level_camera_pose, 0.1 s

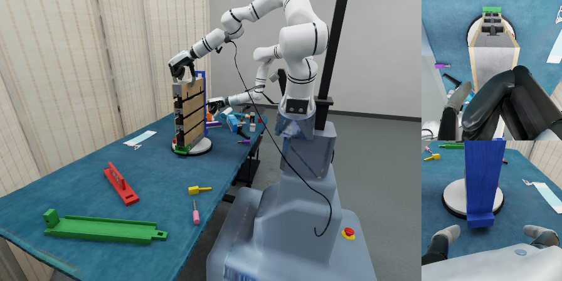R -21 370 1237, -54 46 -70, -83 -14 54, 89, tips -5 72 142, -12 149 152, -15 87 76, -34 79 72, -51 80 66. L -117 157 982, 8 96 25, -94 -1 34, 61, tips 5 82 135, 19 136 152, 21 87 84, 37 78 73, 54 80 67. Camera 486, 0 40 92, 100 1 0
R495592559446546430417486554089t500500500i500500500m500500500r500500500l500500500 L471539495508596525406499534061t500500500i500500500m500500500r500500500l500500500

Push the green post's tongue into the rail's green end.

R495592559446546430417486554092i500499500 L471539495508596525406499534068t500501499
